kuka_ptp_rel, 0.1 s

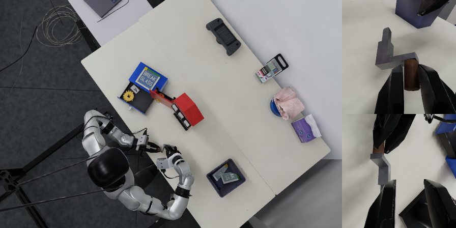R joints -52 -62 38 -5 5 -38 67, 237 -59 125, -6 66 -74, 36 71 61, 24. L joints -23 48 -74 -24 -44 -17 20, 199 -31 67, 60 -79 -15, -72 -61 32, 13. Camera 229 -99 1504, 9 12 -99, 80 -60 0

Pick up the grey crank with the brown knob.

R: GRIP(24.5)
L: GRIP(0.0)
